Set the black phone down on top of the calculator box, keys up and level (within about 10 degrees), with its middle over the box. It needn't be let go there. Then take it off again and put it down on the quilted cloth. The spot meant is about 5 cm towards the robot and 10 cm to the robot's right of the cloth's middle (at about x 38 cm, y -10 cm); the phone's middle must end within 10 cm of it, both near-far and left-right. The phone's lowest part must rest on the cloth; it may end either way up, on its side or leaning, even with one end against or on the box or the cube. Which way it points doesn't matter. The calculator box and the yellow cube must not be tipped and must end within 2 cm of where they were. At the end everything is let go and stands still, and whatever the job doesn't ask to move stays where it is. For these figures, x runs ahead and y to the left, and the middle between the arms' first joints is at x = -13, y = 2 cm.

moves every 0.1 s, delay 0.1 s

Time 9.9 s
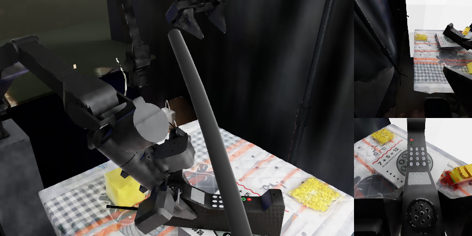C530 R507605349569571491488500401034 L525557451550566444427498432086

R456483503500508500490
R447484504500508500490
R442491507500507500490
R441496508500506500490
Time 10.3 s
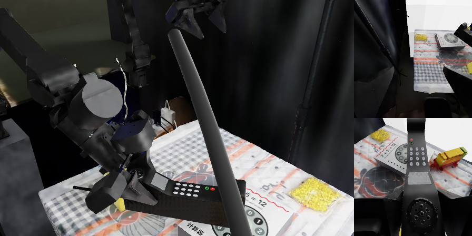C530 R489598350568572484478500402034 L525557451550566444427498432086

R444504509500504499490
R446509510
R459516510
R471520508
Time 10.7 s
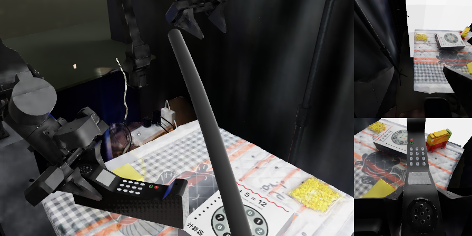C530 R467600353568571481473500404034 L525557451550566444427498432086

R485527506
R491532505500501500490
R496527503
R499521502
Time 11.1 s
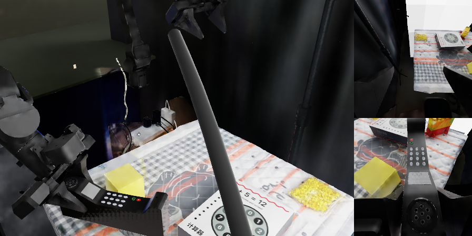C530 R461610356568571481472500404034 L525557451550566444427498432086

R501513500
R500512501
R500505500
R501502500
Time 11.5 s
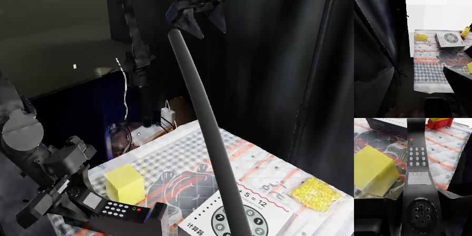C530 R461615356568571480472500404034 L525557451550566444427498432086

R500501500
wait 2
R500501501500500501533
R500501501500501501533
R499501500500501500531
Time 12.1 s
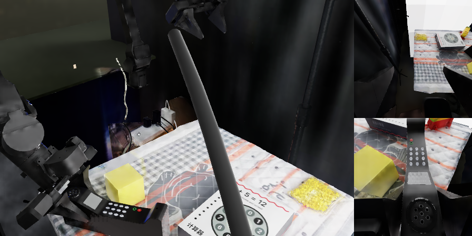C530 R461616356568571480472500404045 L525557451550566444427498432086

R499501500500500500511
hold
hold
hold
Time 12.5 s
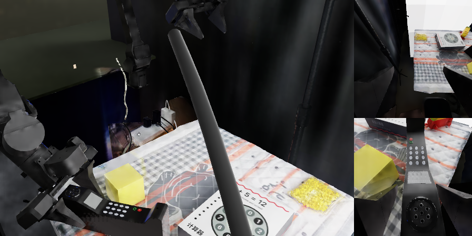C530 R461616356567571480472500404067 L525557451550566444427498432086

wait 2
R499493500
R497487501
R494472502
R492463503
